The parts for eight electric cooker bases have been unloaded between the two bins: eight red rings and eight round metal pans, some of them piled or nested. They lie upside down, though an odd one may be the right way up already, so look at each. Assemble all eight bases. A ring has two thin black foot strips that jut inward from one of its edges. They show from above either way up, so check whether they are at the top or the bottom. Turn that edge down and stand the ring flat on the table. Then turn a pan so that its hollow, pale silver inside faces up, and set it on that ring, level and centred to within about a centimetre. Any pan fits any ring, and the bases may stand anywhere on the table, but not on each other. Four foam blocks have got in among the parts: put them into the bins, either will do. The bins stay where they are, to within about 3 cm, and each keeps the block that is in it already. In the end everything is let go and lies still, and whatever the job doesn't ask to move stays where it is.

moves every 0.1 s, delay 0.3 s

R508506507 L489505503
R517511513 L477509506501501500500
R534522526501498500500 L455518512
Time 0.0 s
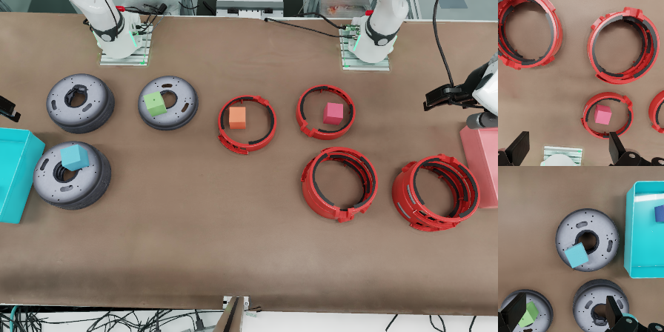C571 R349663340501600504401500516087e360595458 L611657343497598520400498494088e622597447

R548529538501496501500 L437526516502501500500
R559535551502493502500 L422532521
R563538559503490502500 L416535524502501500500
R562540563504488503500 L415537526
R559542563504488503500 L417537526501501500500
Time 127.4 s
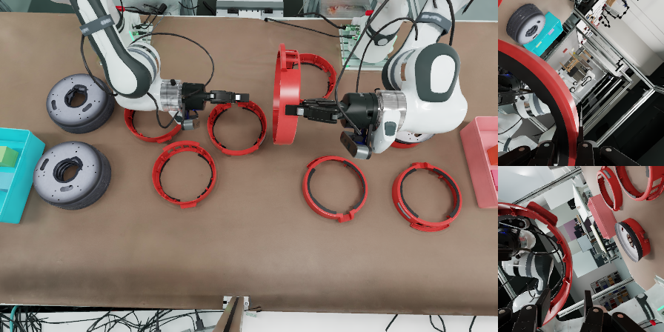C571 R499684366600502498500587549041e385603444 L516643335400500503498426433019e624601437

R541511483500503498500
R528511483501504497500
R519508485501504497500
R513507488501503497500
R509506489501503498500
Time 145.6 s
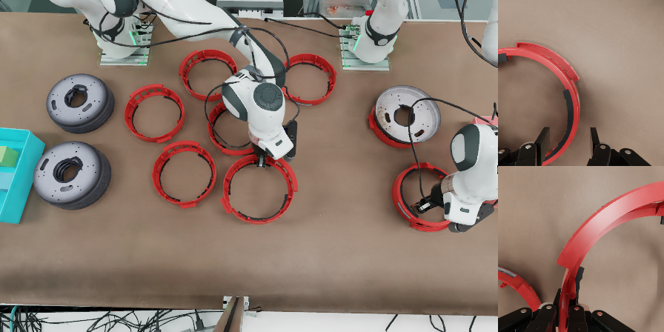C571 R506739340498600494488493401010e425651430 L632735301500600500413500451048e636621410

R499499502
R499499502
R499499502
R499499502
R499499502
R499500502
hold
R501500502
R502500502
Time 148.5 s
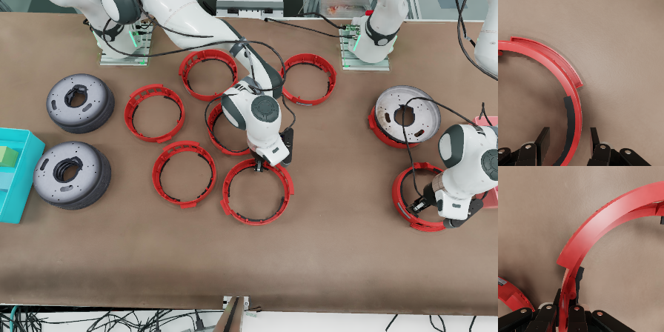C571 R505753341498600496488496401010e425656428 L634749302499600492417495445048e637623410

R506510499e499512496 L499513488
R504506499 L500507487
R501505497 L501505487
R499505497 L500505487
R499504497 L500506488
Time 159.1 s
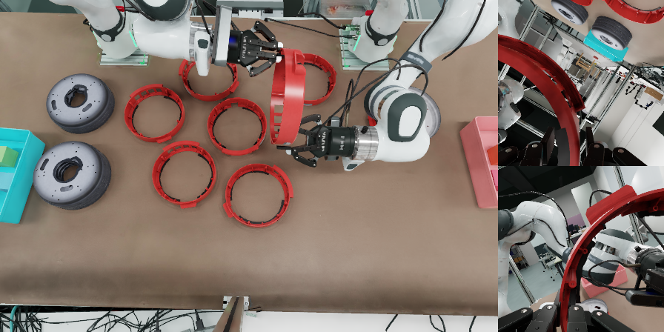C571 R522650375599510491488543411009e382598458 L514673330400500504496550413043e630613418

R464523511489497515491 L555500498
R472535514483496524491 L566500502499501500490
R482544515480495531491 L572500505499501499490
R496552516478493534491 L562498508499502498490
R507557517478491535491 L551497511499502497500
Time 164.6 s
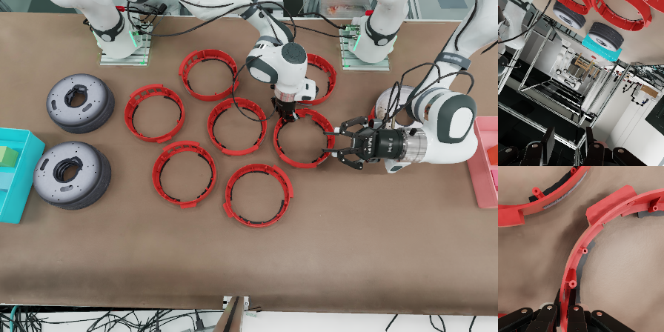C571 R529760388502600494563495423009e430645443 L543674329400500503497549413038e638610423

R506505497500501498527
R506504497500501498527
R506505497500501498527
R506505497500501498517
R505494498
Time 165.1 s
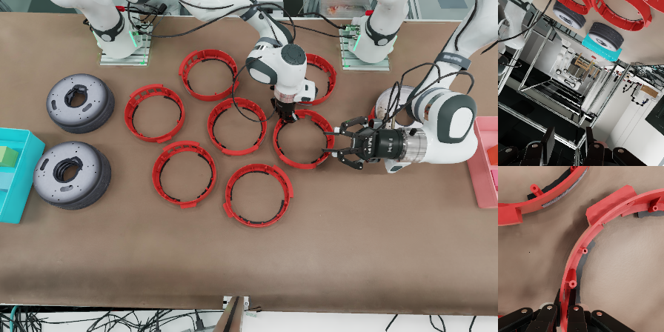C571 R529761388502600494563494423014e430646443 L543674329400500503497549413038e638610423

R503483499
R496463501
R486446504
R460435509502507501478
R434432514503513501478
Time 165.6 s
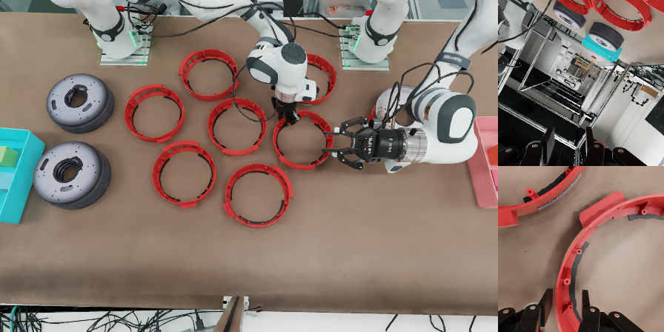C571 R530760387503600494563493423036e430646443 L543674329400500503497549413038e638610423

R410438520504522502478
R396446525505529501493
R390454529505534500500e421414529
R389461532505536499500e417423531
R389467533504536498500
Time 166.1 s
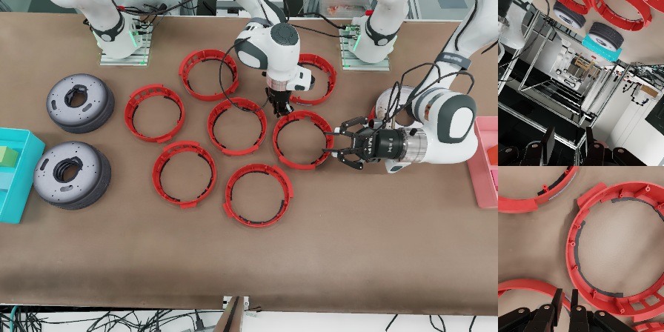C571 R522741384504600492556491418013e423630445 L543674329400500503497549413038e638610423

R389470530503536498500
R390472528502535498500
R391474527501534499500
R392476527501533499500
R393478527501532498500
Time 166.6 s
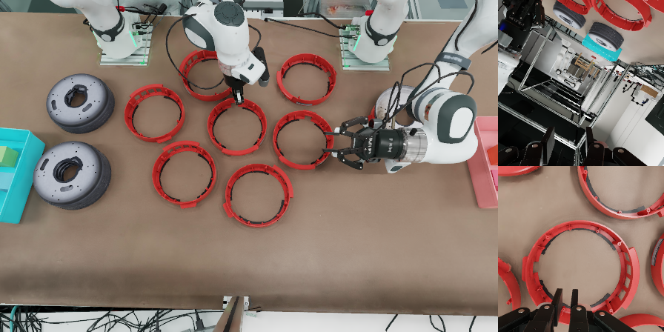C571 R484725389501600496511496401013e396604455 L543674329400500503497549413038e638610423

R394480526501531498500
R394482526500531498500
R394483527500531498500
R395485528500531498500
R396487528500531498500e424514575
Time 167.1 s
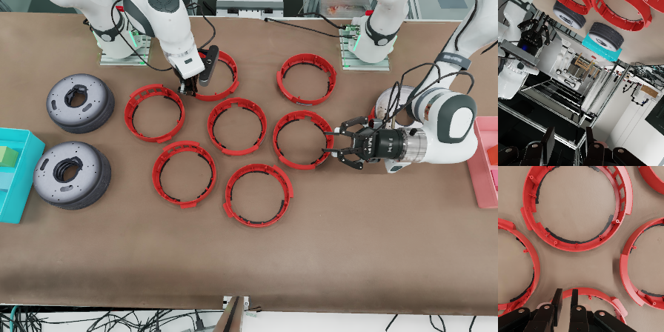C571 R447718393500600498470498405013e369594466 L543674329400500503497549413038e638610423

R397489528500532498500e434521581
R398492526500532499500
R399494526499533500500
R402497525498534500500
R403500525498535500500
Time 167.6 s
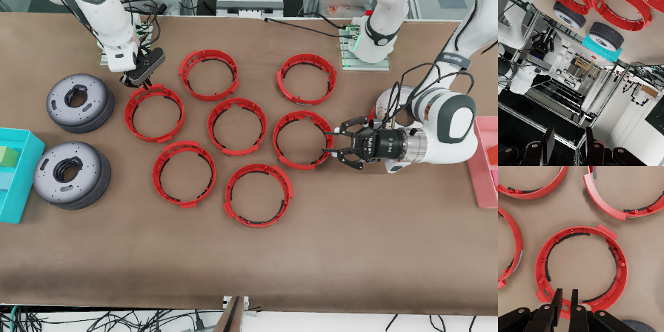C571 R409714397500600500436500423013e345596485 L543674329400500503497549413038e638610423

R405504524498536499500
R406507524498538499500
R409512522498538500500
R410517521499537500500
R419525520499531501500
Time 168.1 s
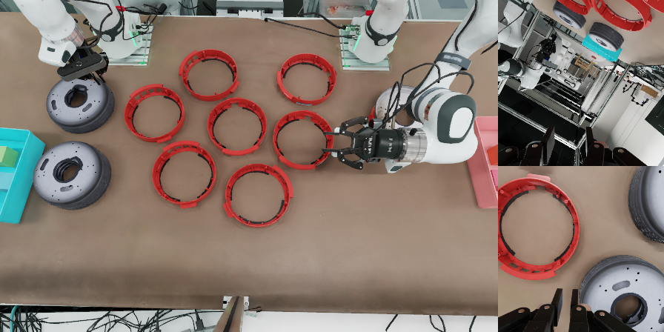C571 R371714401499600502409500458013e339603508 L543674329400500503497549413038e638610423

R426531516499525501500
R450537512499516501500
R469540508501509501500
R487532505502504501500
R495522503
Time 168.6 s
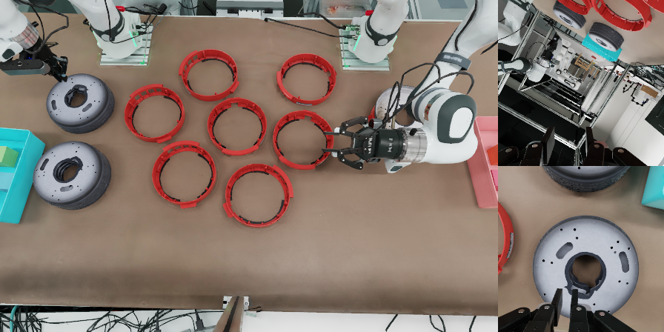C571 R337720407500600500400500497013e347606518 L543674329400500503497549413038e638610423

R498513503
R499507502
R499503502
R499502501
R500502501
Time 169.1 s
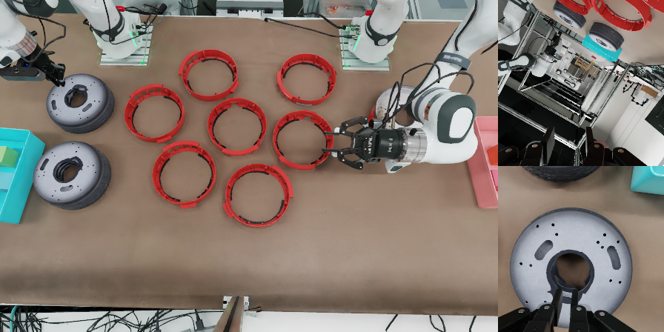C571 R332728408500600501400500503013e349602512 L543674329400500503497549413038e638610423

R500502501
R501502502
R501502502
R501502502
hold
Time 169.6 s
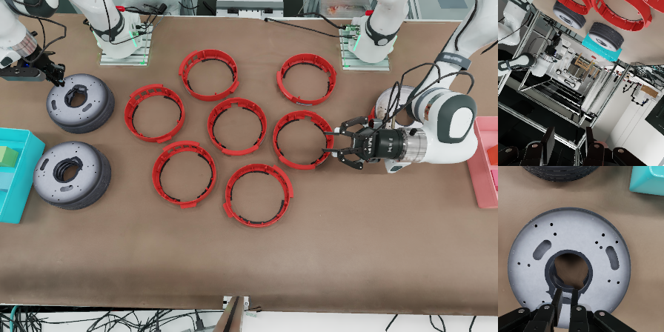C571 R331729408499600501400499502013e349602511 L543674329400500503497549413038e638610423

hold
hold
hold
R500512499 L489502496
R500524499 L478503493499500499500
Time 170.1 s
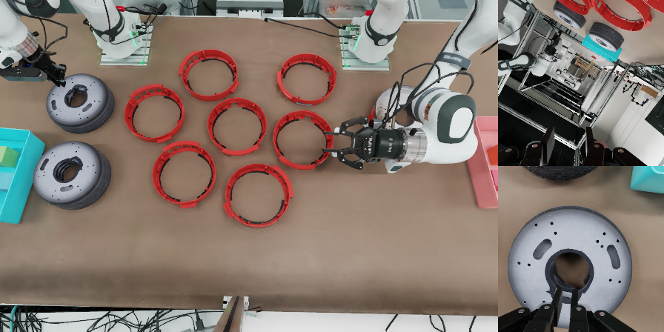C571 R331729409499600501400499503013e349602510 L543674329400500503497549413038e637610423

R500546500 L456506487488504499500
R499562501 L437509479478507498500
R498563502 L420510471468511499500
R497559503504499501500 L412512465462514501500
R495547501505498502500 L409514462460515504500
R495536499504498502500 L410516460459515505500
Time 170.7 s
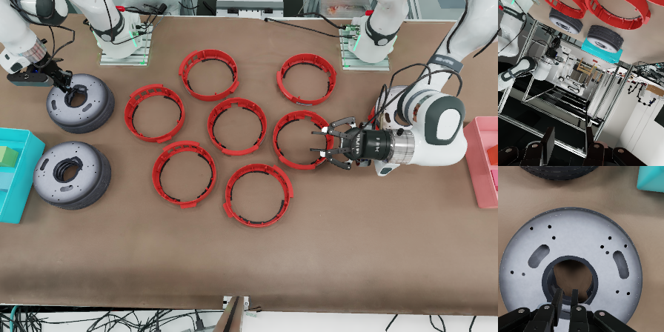C571 R332740408501600497400501504013e348598500 L533675329400503508493537407038e634613420

R495522497503499501500 L415517463461515507500
R495510495 L420516467463514508500
R496503494 L435512474474509507500
R498499494 L449509481483505505500
R499499495 L471505486492502503500
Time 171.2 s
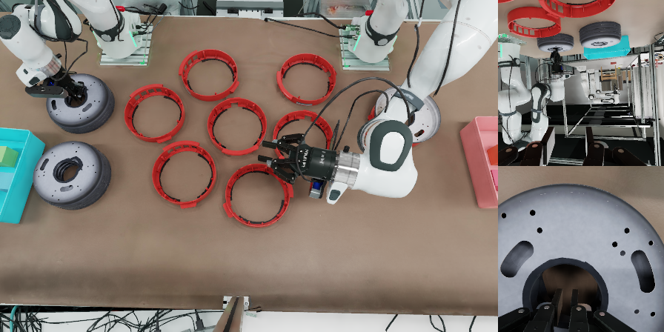C571 R332755410499600500400499504013e348594474 L501679324404510528471486405038e621630403

R500499495 L487501487496500502500
R500499496500499499540 L496499488
R500499497501499500540 L499499489
R500500500501499500540 L498500492
R499501501501500500540 L498501494
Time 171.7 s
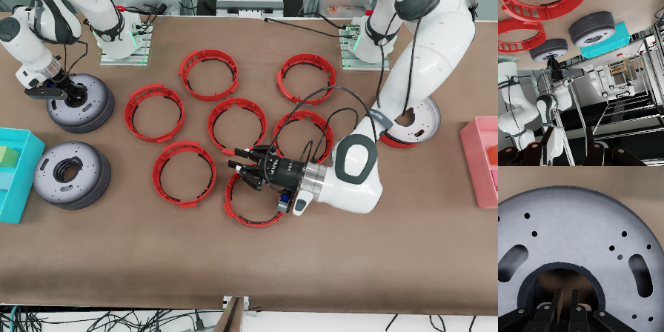C571 R332756409499600500400499503013e348594471 L486682321406511532466468411038e610644397

R499501502501500500540 L497501495
R499501502501500500540 L496501496
R499490502501500500540 L496501498
R499479502501500500540 L497500499
R507461495500503498540
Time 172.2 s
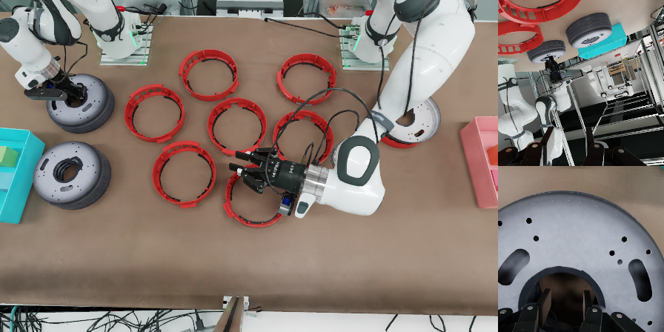C571 R332755408499600500400499503039e348594471 L486682319406511532466467412038e609645397

R516443487498506496540e486510592
R536434470496515490540e480513587 L502498500
R553430456495522485540 L502499501
R569436446497528480540 L501499501
R575444444500531478540
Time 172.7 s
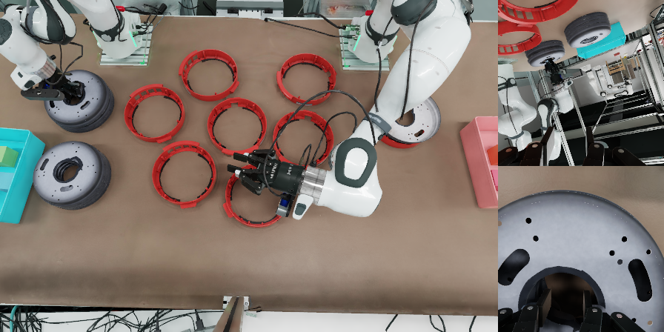C571 R332749408501600507400501505039e347595478 L485682318406510532467467412038e608647396

R575454445504533478540
R573460446508534478540
R571464448511533478540
R568468448514532479540
R567471449516530480540
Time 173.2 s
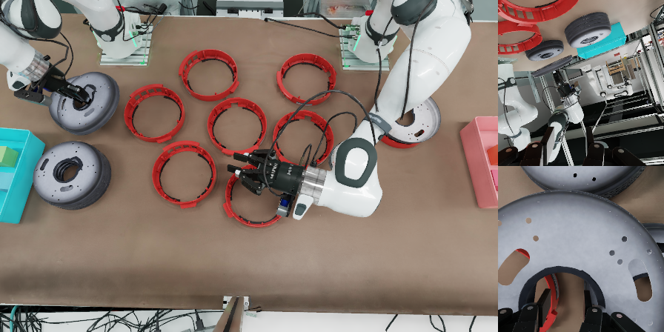C571 R359729389530595501412527538039e340597487 L485682318406510532467467412038e608647396

R567473449518529481540
R569475451520528481540
R571475453522527481540
R572476455525525480540e557498451
R573477457526525479540e563502454
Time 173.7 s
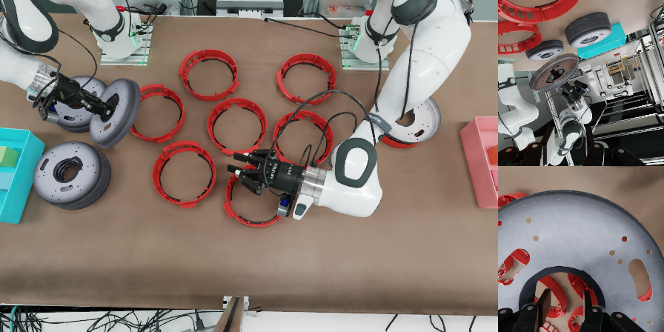C571 R390717373560580499445542572039e343596473 L485682318406510532467467412038e608647396

R574478460529524478540
R575481464532522477540
R573482471536520476540
R570483475538518474540
R563484481540515474540
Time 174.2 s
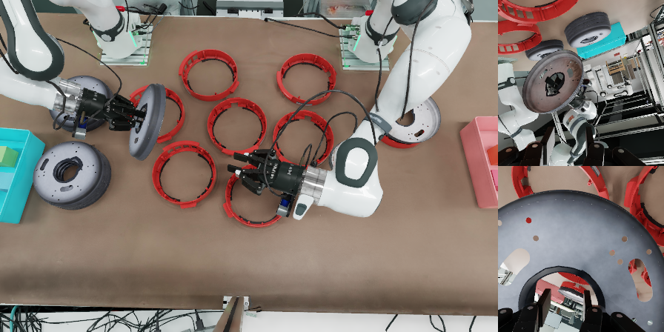C571 R422706359583556498483529594039e360596457 L485682318406510532467467412038e609646396

R558485486541513473540
R550487492540510474540
R544488496539507475540
R533490499533504480540
R524491500527502484540
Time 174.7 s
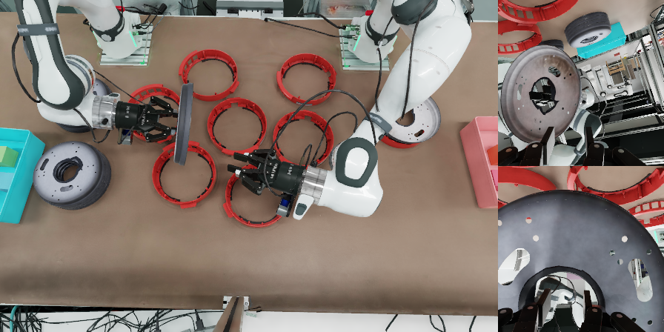C571 R452698353597523498505486599039e379601445 L485682318406510532467467412038e609646396

R511492498519501490540
R501492496513501494540
R495493495509501497540
R493493495507501498540
R493494496507501499540
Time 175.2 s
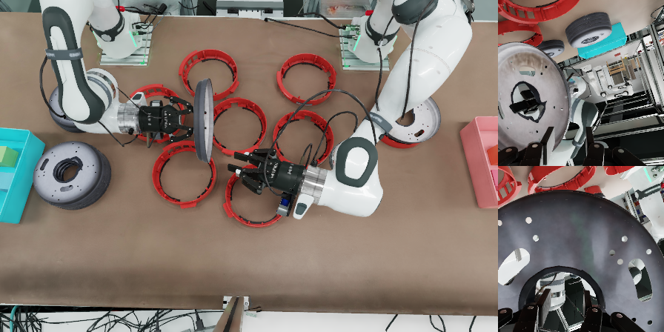C571 R466696355600501498502457590039e388607438 L485682319406511532466468412038e609646396

R494494496507500499540
R495494498506500499540
R497495500504500499540
R498497502502499500540
R500498504500499500540
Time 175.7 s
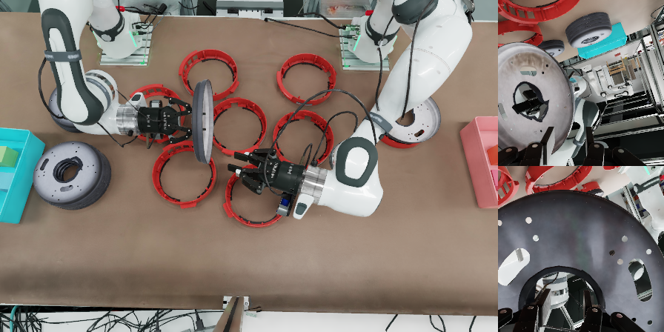C571 R465696353600499497502452588039e387607438 L485682319406511532466468412038e609646396

R500498504500499500540
R500499504500499501540
R499499503499499501540
R499499503499500501540
R499499503499500501540
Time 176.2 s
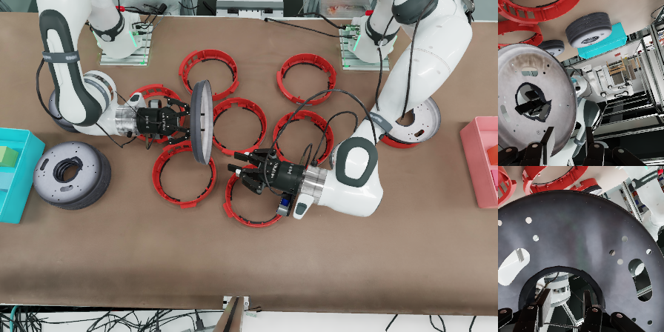C571 R465695353600498497502450586039e387607437 L485682319406511532466468412038e609646396

R499500502500500501540
R498501502500500501540
R498502501500500501540
R498502501500501501540
R499502500500501500540
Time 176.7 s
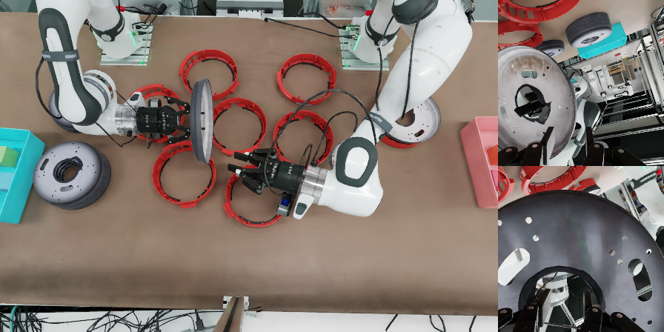C571 R465694353600498498501450587039e386607438 L485682319406511532466468412038e609646396

R499501501500500500540
R500500500500500500540
R500499500500500500540
R500499500500500500540
R500500500500500500540 L489502503
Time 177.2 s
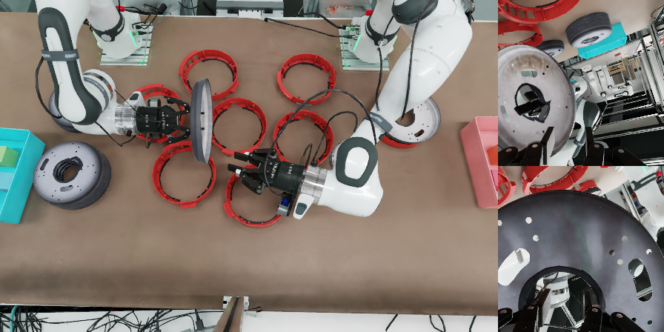C571 R464695354600499497502450587039e386607438 L485682319406511532466468412038e608646396

R500500500500500500540 L479503508
R500500500500500500540 L461506514501499501500
R500500500500500500540 L447508519
R500500500500500500540 L446507518
R500500500500500500540 L451506513502498502500
R500500500500500500540 L462503506502498503500
R500500500500500500540 L471501500502498503500
R500500500500500500540 L482498494502498504500
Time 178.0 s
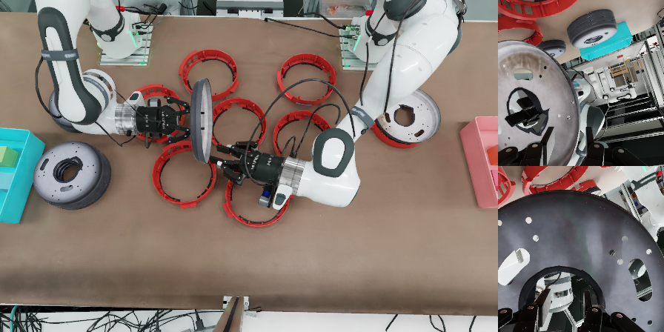C571 R464694354600499497502450587039e386607438 L472684326406513532465468412038e603646398

R500500500500500500540 L489497491502498504500
R500500500500500500540 L493497489502498504500
R500500500500500500540 L494496489502498503500
R500500500500500500540 L494496490502498503500
R500500500500500500540 L494497492502498503500
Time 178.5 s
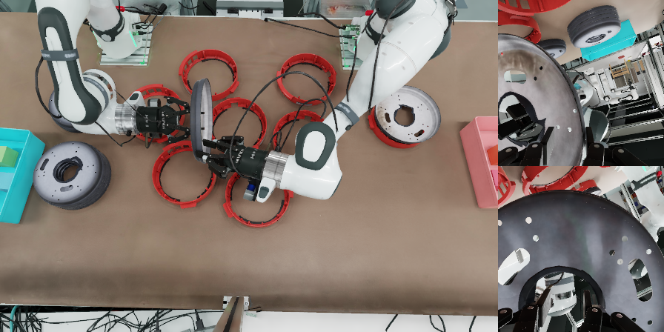C571 R464694354600499497502450587039e386607438 L464686329406513532465468412038e598648399

R500500500500500500540 L494497493502499503462
R500500500500500500540 L495498494502499502462
R501500500500500500540 L497498496501499501463
R501500500500500500540 L499497498501500501476
R501500500500500500540 L501497500500500500491
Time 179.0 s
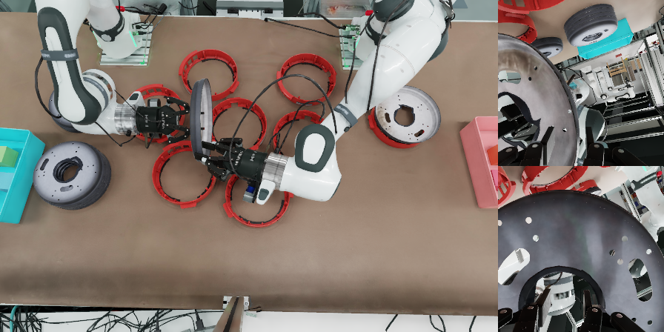C571 R464694354600499497502450587039e386607438 L463685328405511531467468411031e597649398

R500500499499500500540 L502497502
R501500500499500500474 L502498502
R501501500499500500474 L502498502
R501501500500500500474 L502498502
L502498502
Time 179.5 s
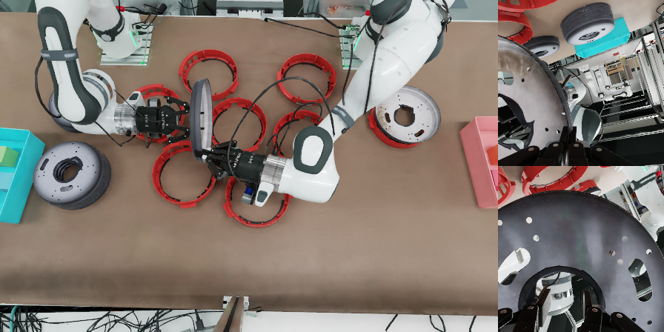C571 R464694354600499497502450586039e386607438 L462685326405510530469468411004e596651398

L502498502
R501501500500500500483 L502498502
R500503500 L502498502
R500503499 L502498502
R500500500 L500500500
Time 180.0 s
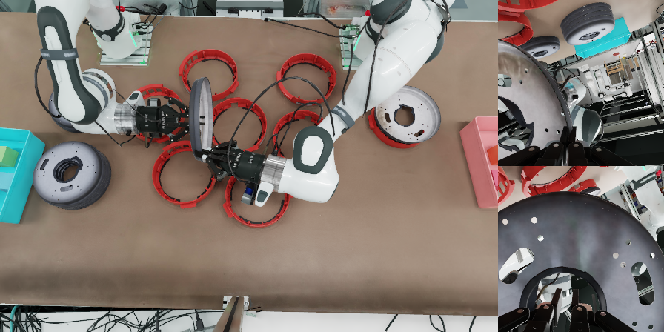C571 R464694354600499497502450587014e386607438 L462685326405510530469468411004e596651398

L500500500
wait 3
R488500500 L512501500
R476500500 L525501500
R454501505500500503500 L546504509498502493497
R436501510501499506500 L564507520497504486497
R419501519501499516500 L571512538495507475497
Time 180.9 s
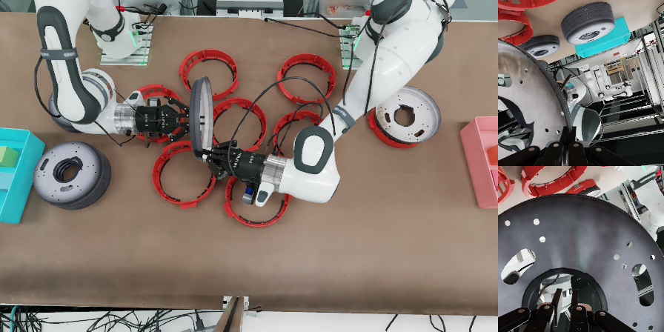C571 R464694353600499497502450587014e385606439 L463685326405509530468468411004e598650398

R410500526502500524500 L573516552493509465497
R408499532503502531500 L569520565492509459497
R411495537503502533500 L565521571491509456497
R415494542502502533500 L563524577491508456497
R418496545501502532500 L563526580491508456497
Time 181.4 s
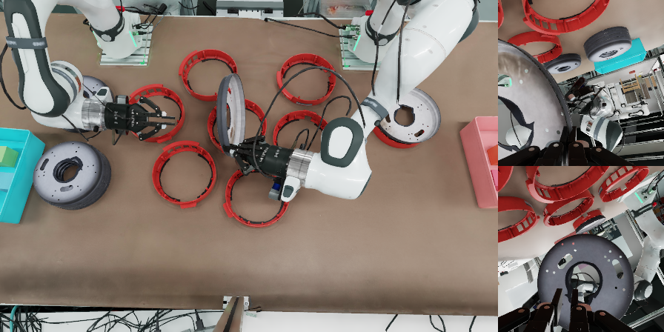C571 R438700357598521499511451586014e374601445 L483686332412530536456474414004e607635403

R418500545500503531500 L562529582490507457497
R417503544500503531500e460505586 L561530582489507457497
R417507543500503532500e483507581 L560530582488507458497
R415511542500503534500 L559530582488508459497
R414515541500504536500 L557530579488508459497
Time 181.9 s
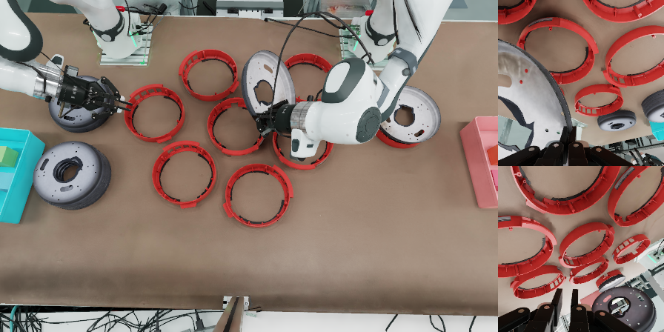C571 R403703372578563501533458584014e347595472 L503694359445573540437496422004e608611424

R415518542500504537500 L555531577487508460497
R416520543500504538500 L552535575488508464497
R416522544499504539500 L549538574488507468497
R417526544499504535500 L544545567491506478497
R417530544499504531500e544509537 L540550559494505486497
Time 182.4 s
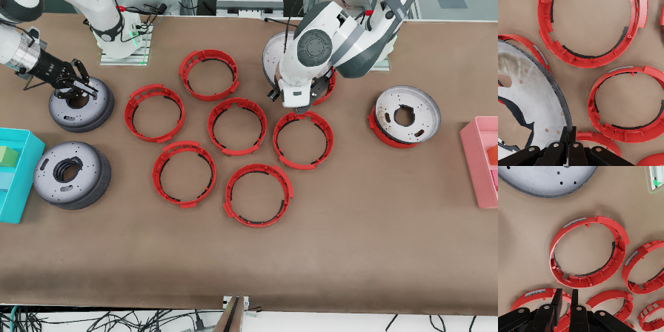C571 R371710388543590501549475584014e345597496 L521705389495594532435522427004e606600444

R425537542499504521500e537504520 L530548537495504494497
R431542539499503514500 L523543518496504498497
R451542528500502508500 L515527505496504500497
R468539518501500504500 L508513499497504500497
R480527509502499503500 L503504496497504500497
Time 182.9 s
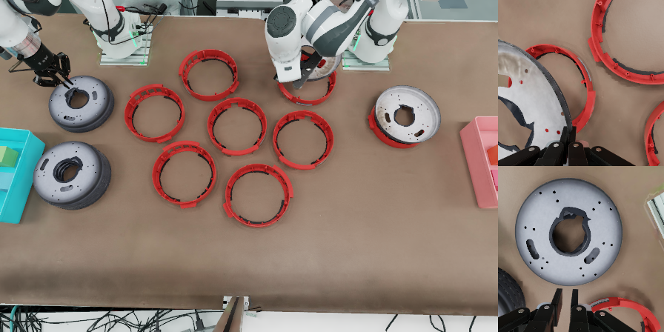C571 R341722403506600500557496582014e355600508 L533722413519594527439533428004e605598453

R485517504503499503500 L502501495497504500497
R485509503504499503500 L501501495497504500497
R485505502504499502500 L501501495497504500497
R485503502503499502500 L501501497498503500497
R485503501503499502500
